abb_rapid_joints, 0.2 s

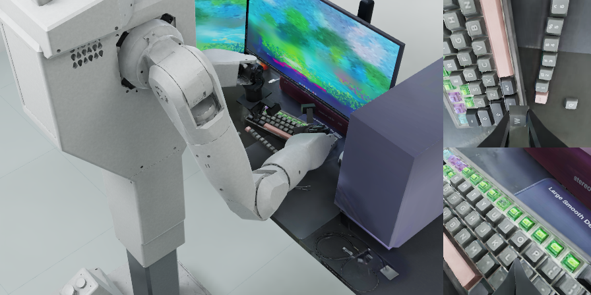R joints -14 -16 29 66 2 -13 37, 613 -44 37, 42 66 -62, 84 -54 -1, 0. L joints 19 26 -45 -87 -53 41 72, 529 105 72, 17 0 -99, -98 -5 -16, 16. Torso joints -170. Base. Camera -638 -1107 1563, 46 55 -70, 77 -64 0
T_ROB_R: MoveAbsJ [-13.9,-16.4,28.7,66.2,1.7,-13.5,37.5], vmax, fine, tool0;
T_ROB_R: g_MoveTo 0.0;
T_ROB_L: MoveAbsJ [18.9,25.6,-45.1,-86.6,-53.1,40.8,71.6], vmax, fine, tool0;
T_ROB_L: g_MoveTo 16.3;
Set_torso [-170.0];
Set_base [0.0,0.0,0.0];

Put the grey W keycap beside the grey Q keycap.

T_ROB_R: MoveAbsJ [-13.8,-15.9,29.0,66.0,2.5,-15.4,35.9], vmax, fine, tool0;
T_ROB_L: MoveAbsJ [16.1,26.4,-45.4,-89.7,-53.2,42.2,71.6], vmax, fine, tool0;
T_ROB_L: g_MoveTo 0.0;
